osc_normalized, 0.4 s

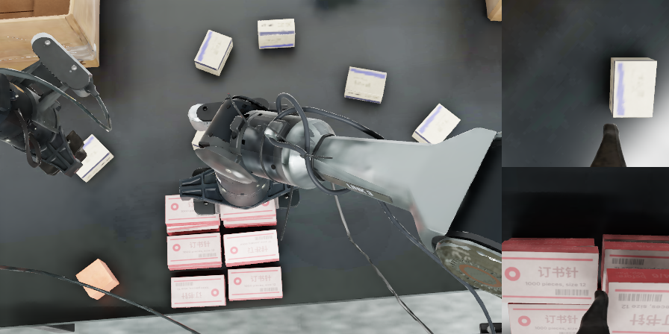R 204 27 79, 0 0 -100, 4 -100 0, 67. L 281 253 108, 11 -11 -99, -73 -68 0, 54. Camera -3 -1 853, 31 3 -95, -3 -100 -4

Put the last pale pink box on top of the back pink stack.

[0.019, -0.047, -0.060, 0.001, -0.001, 0.002, -0.22, 0.013, -0.032, -0.256, 0.000, 0.014, -0.012, -0.10]
